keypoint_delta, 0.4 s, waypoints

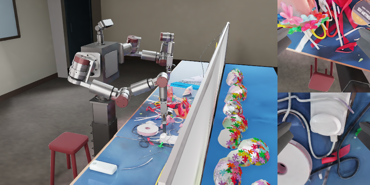R 167 799 1500, 6 100 -1, -9 0 -100, 82. L 247 646 2113, -7 100 -2, -2 -2 -100, 82. Camera 888, 0 34 94, 100 0 0

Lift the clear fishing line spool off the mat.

R500503499498500505498500496 L528608412520499496432494478
